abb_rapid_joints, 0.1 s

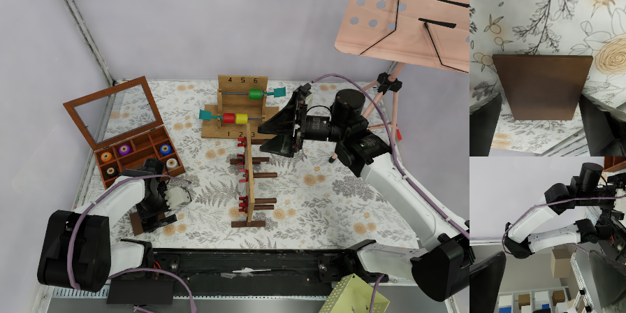R joints 23 73 62 -2 -55 73, 240 -25 351, 18 98 -12, 9 -14 -99, 86. L joints -7 74 31 -47 0 59, 152 317 13, 1 0 -100, -92 -40 -1, 84. Camera -125 44 896, 50 0 -87, 1 -100 1
T_ROB_R: MoveAbsJ [22.7,73.4,62.0,-2.0,-55.2,72.6], vmax, fine, tool0;
T_ROB_R: g_MoveTo 86.3;
T_ROB_L: MoveAbsJ [-7.4,73.5,30.7,-47.0,-0.3,58.9], vmax, fine, tool0;
T_ROB_L: g_MoveTo 84.1;

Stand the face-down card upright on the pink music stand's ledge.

T_ROB_R: g_MoveTo 87.0;
T_ROB_L: MoveAbsJ [-7.4,74.1,30.3,-46.6,-0.1,58.9], vmax, fine, tool0;
T_ROB_L: g_MoveTo 61.4;
